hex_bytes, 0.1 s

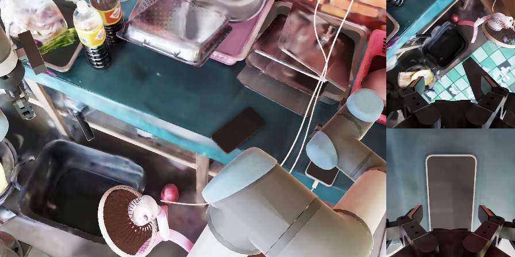R 376 1217 485, 0 100 0, 86 0 -51, 85. L -380 951 510, -1 100 -1, 45 0 -89, 85. Camera 1253, 0 91 42, 100 0 0

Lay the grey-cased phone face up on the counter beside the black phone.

806803818800800800000800800800800800800003
